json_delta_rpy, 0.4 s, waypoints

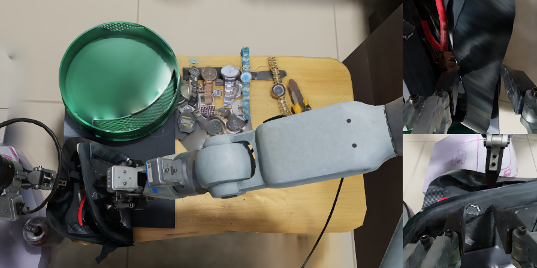R 238 124 72, -7 76 -64, 100 8 0, 30. L 257 203 31, -3 -49 -87, 9 87 -49, 42. Camera 153 1 914, 24 -10 -97, -1 -100 9

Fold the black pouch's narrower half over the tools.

{"right": {"position": {"x": -0.9, "y": 6.1, "z": -8.9}, "rotation": {"roll": -0.2, "pitch": 0.1, "yaw": -0.2}}, "left": {"position": {"x": 0.2, "y": -0.4, "z": 0.3}, "rotation": {"roll": 0.0, "pitch": 0.2, "yaw": 0.1}, "grip": 0.00}}
